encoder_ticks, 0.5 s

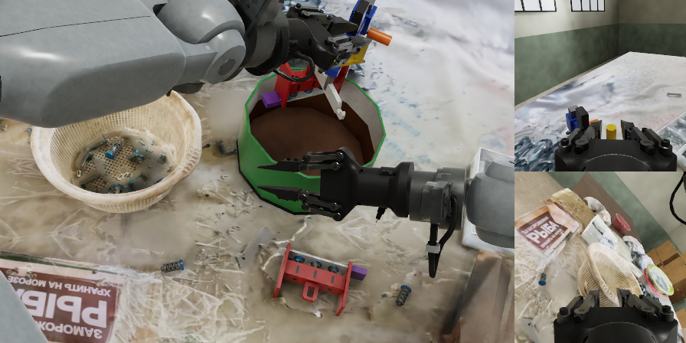R joints 26 29 -81 117 25 4 -6, 452 47 177, 34 86 -37, 70 3 71, 27. L joints 126 57 -83 -93 -104 -2 9, 608 -80 293, 47 -82 -34, -87 -49 0, 30. Camera 9 197 851, 55 -17 -82, -9 -99 14
2339,2381,1122,3380,2332,2095,1976,27,3486,2696,1107,986,870,2028,2147,30

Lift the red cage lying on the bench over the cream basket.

2439,2413,1073,3376,2267,2036,1888,27,3485,2696,1107,986,870,2028,2147,30
